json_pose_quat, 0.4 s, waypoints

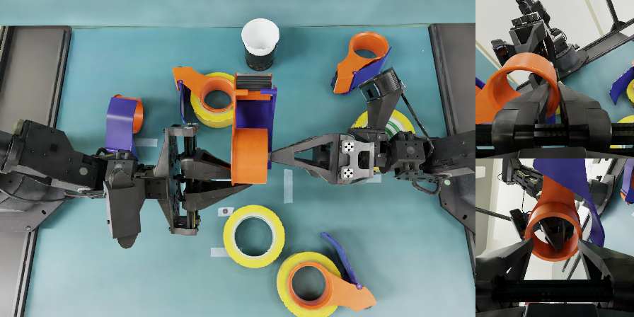R -10 -46 248, 1 100 2, 31 2 -95, 54. L -38 9 234, -1 -100 -1, -85 2 -52, 6. Camera -135 -4 679, 28 4 -96, 1 -100 -4
{"right": {"position": [-0.010, -0.046, 0.248], "rotation": [0.705, -0.691, -0.107, -0.117], "gripper": 0.054}, "left": {"position": [-0.038, 0.009, 0.234], "rotation": [0.347, 0.343, -0.623, 0.611], "gripper": 0.006}}

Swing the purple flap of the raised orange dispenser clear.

{"right": {"position": [-0.002, -0.043, 0.226], "rotation": [0.705, -0.690, -0.112, -0.123], "gripper": 0.062}, "left": {"position": [-0.035, 0.008, 0.237], "rotation": [0.345, 0.341, -0.620, 0.617], "gripper": 0.000}}
